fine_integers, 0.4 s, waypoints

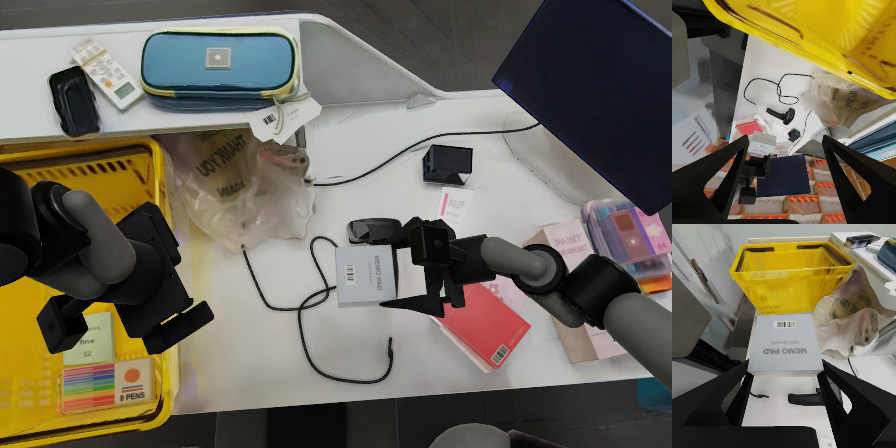R 304 -131 254, -5 87 -50, 100 6 -1, 74. L 269 101 360, 15 -23 -96, 86 51 1, 89. Camera 145 -58 896, 34 -1 -94, 1 -100 1
30445,-13107,25434,-15288,-16139,-8790,7352,26864,10147,35985,14329,25159,-1826,8870

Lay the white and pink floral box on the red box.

27929,-22085,22487,-19355,-12989,-10966,3408,26178,11477,35878,14399,25335,-1807,9000
